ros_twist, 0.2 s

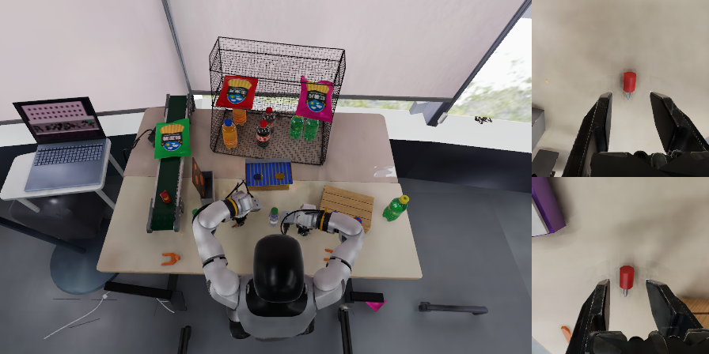R 271 -130 24, -1 -10 -99, 97 -24 1, 33. L 302 128 42, -3 7 -100, -91 -42 0, 35. Camera -146 44 1126, 51 -2 -86, -1 -100 2

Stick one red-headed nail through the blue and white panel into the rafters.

right_twist: {linear: {x: -0.001, y: -0.001, z: -0.020}, angular: {x: 0.00, y: 0.00, z: 0.00}}
right_gripper: {position: 0.034}
left_twist: {linear: {x: 0.000, y: 0.000, z: 0.000}, angular: {x: 0.00, y: 0.00, z: 0.00}}
left_gripper: {position: 0.035}
